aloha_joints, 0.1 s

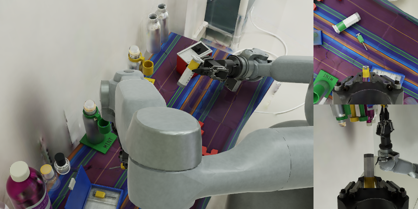R joints -67 68 21 86 -128 -27 66, 419 -76 236, 44 76 48, -89 45 10, 25. L joints -52 -49 107 -99 -3 -5 55, 469 217 119, 8 2 -100, -52 85 -3, 15. Camera 141 676 1068, 29 -55 -78, -89 -46 0
[-0.911, -0.861, 1.871, -1.732, -0.060, -0.085, 0.956, 0.16, -1.172, 1.192, 0.371, 1.500, -2.240, -0.465, 1.148, 0.26]

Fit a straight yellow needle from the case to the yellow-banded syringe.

[-0.900, -0.901, 1.810, -1.686, -0.203, -0.065, 1.013, 0.00, -1.172, 1.192, 0.371, 1.500, -2.240, -0.465, 1.148, 0.00]
